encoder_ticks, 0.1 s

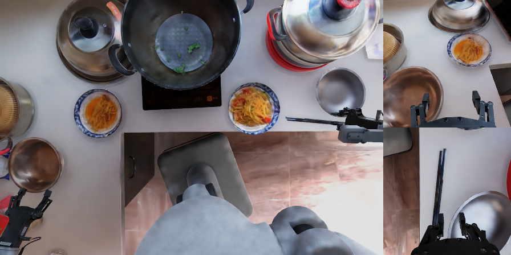R joints -81 41 76 -104 9 -23 74, 144 -539 84, 35 22 -91, 92 -26 29, 25. L joints 58 34 -77 -127 -40 42 -61, 260 419 201, 75 -33 -57, -39 -92 1, 70. Camera 279 -107 770, 1 4 -100, -35 -94 -4
1128,2512,2911,862,2149,1787,2894,25,2713,2434,1170,608,1590,2521,1351,70

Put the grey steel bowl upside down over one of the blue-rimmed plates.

1147,2426,2948,836,1999,1679,2810,26,2713,2434,1170,608,1590,2521,1351,70
